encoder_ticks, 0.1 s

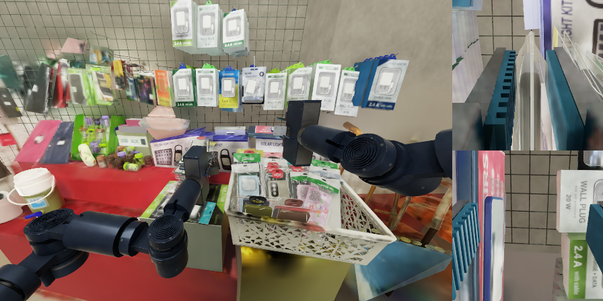R joints 64 96 107 97 26 -31 -113, 650 -170 572, 99 9 -9, 9 1 100, 44. L joints 2 92 2 -95 5 89 -2, 647 74 458, 99 -15 5, 5 -1 -100, 12. Torso joints 265. Base. Camera 138 3 690, 93 1 -38, 2 -100 0
2774,3142,3269,3146,2338,1691,760,44,2067,3092,2074,962,2104,3060,2024,12,265,0,0,2048

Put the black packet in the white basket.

2774,3142,3269,3146,2338,1691,760,45,2064,3093,2073,960,2102,3062,2025,0,265,0,0,2048
